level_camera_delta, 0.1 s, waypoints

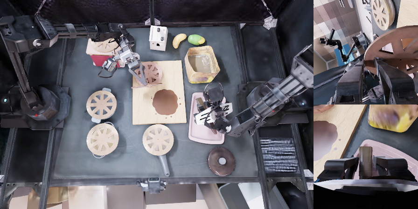R 185 823 273, -27 70 66, 94 4 35, 24. L -51 709 322, 41 29 -86, 11 92 37, 17. Camera 874, 0 95 32, 100 1 0

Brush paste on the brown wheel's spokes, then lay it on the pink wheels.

R451478493484509498476 L511483518480490504483
